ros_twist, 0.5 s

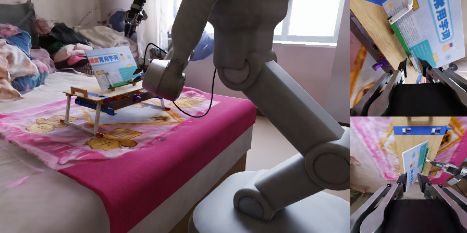R 611 -9 392, 10 40 -91, -99 -3 -13, 30. L 504 58 206, 88 1 -48, 45 -38 81, 27. Camera -461 948 466, 59 -73 -33, -78 -63 0

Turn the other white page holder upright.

right_twist: {linear: {x: 0.000, y: 0.000, z: 0.000}, angular: {x: 0.00, y: 0.00, z: 0.00}}
right_gripper: {position: 0.031}
left_twist: {linear: {x: 0.033, y: -0.001, z: -0.023}, angular: {x: -0.01, y: 0.02, z: 0.01}}
left_gripper: {position: 0.012}
